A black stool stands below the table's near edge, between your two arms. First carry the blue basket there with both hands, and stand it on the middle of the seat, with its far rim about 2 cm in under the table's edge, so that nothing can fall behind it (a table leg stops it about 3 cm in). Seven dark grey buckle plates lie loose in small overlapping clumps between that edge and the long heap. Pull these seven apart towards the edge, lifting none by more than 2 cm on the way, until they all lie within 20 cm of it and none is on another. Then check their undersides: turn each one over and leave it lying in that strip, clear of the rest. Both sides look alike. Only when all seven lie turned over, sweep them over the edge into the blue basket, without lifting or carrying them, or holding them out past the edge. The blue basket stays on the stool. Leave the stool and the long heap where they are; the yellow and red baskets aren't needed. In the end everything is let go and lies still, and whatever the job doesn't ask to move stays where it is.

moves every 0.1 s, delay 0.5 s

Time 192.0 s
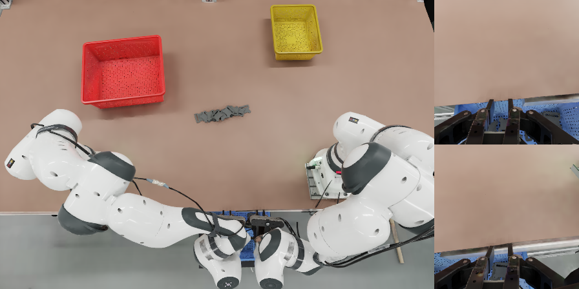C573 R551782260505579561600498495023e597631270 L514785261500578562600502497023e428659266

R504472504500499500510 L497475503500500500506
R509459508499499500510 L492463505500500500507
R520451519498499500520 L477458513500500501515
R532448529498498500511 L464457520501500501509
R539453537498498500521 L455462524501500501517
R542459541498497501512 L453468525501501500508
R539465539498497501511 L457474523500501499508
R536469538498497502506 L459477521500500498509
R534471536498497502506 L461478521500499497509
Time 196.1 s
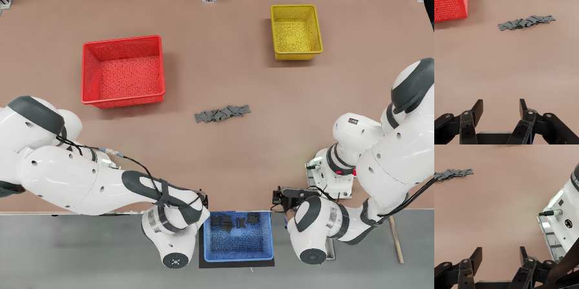C573 R574754283505579561600498495061e618610307 L478755280501578562600501496060e400621284

hold
hold
hold
hold
hold
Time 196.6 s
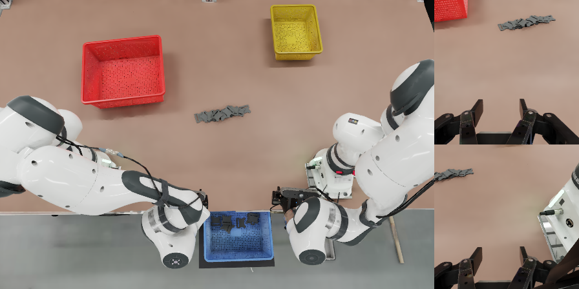C573 R573754283504579561600498495061e617610306 L478755280501578562600501496060e400621284

hold
hold
hold
hold
hold
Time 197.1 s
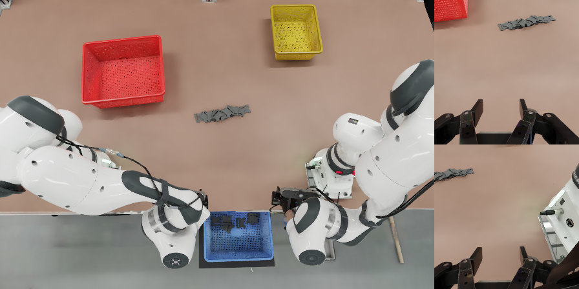C573 R573754283504579561600498495061e617610306 L478755280501578562600501496060e400621284

hold
hold
hold
hold
hold
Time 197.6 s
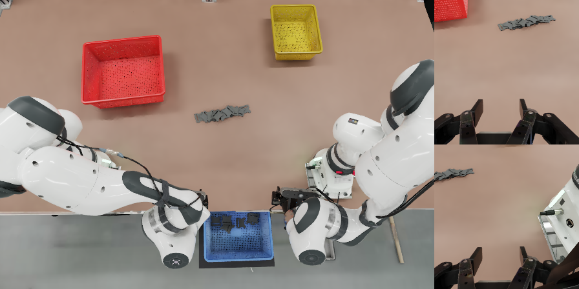C573 R573754283504579561600498495061e617610306 L478755280501578562600502496060e400621283

done
